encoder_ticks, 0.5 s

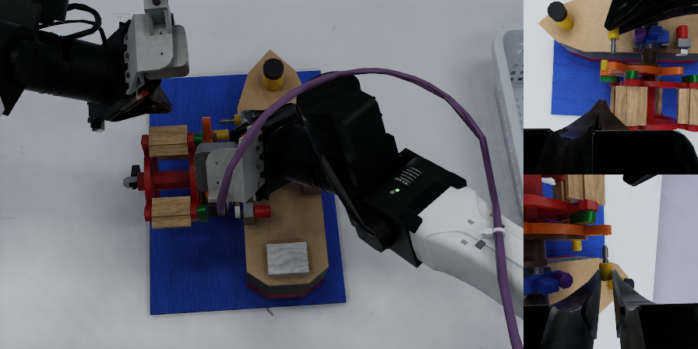R joints 42 92 60 2 -16 -66, 344 21 164, 44 76 -48, 68 7 73, 12. L joints -14 96 85 -50 45 59, 352 113 194, 15 -77 -61, -99 -12 -9, 0. Camera 4 4 860, 37 0 -93, 2 -100 1
2520,3091,2731,2066,1862,1302,12,1886,3144,3019,1475,2563,2720,0

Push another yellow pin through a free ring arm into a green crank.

2520,3091,2731,2066,1862,1302,0,1865,3150,3020,1426,2558,2717,0
